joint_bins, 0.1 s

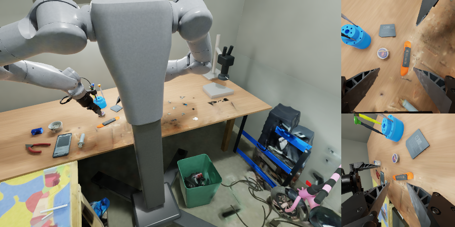R joints -60 -60 19 -78 113 38 -10, 325 78 87, -2 77 -64, 2 -64 -77, 40. L joints 49 -21 -4 -104 -43 34 -12, 307 218 80, 19 -28 -94, -85 -53 -2, 83. Camera -628 101 707, 75 -27 -60, -34 -94 -1

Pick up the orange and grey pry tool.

128 128 128 128 128 128 128 118 127 122 132 133 138 131 121 255
